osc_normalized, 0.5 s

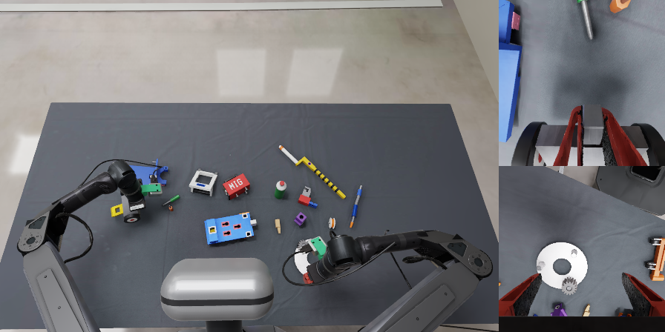R 212 -265 196, -4 1 -100, -36 93 2, 98. L 493 323 75, -1 2 -100, -97 -24 1, 14. Camera 65 -30 1208, 45 -3 -89, -3 -100 2

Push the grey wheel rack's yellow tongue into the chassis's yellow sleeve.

[0.000, 0.000, 0.000, 0.000, 0.000, 0.000, -1.00, 0.002, -0.001, -0.008, 0.000, 0.000, 0.000, 1.00]
